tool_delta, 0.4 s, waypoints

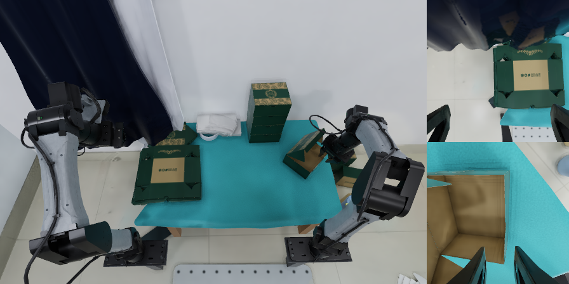R 407 792 447, -16 98 13, 68 21 -70, 30. L -332 585 402, 1 89 45, 100 -2 2, 98. Camera 903, -2 84 55, 100 2 0

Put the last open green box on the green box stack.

R505513563491501499499 L500500500
